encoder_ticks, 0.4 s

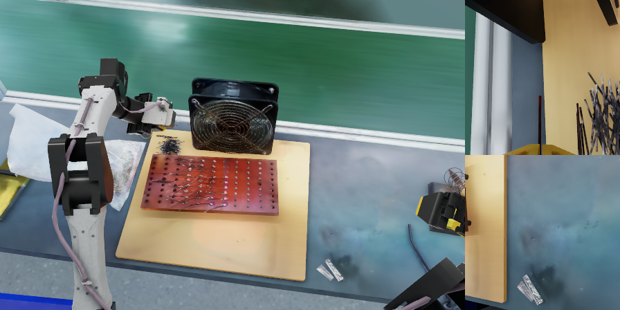R joints -49 99 96 -90 -40 -42, 279 -385 226, 47 46 -76, 0 -86 -52, 94. L joints 10 143 125 -58 40 104, 544 226 68, 31 -59 -75, -92 2 -39, 0. Camera -116 -44 968, 54 7 -84, 13 -99 0
1489,3179,3141,1027,1588,1572,94,2166,3670,3474,1385,2499,3233,0

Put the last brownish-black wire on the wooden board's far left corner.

1489,3179,3141,1027,1588,1572,94,2167,3722,3489,1378,2506,3233,0
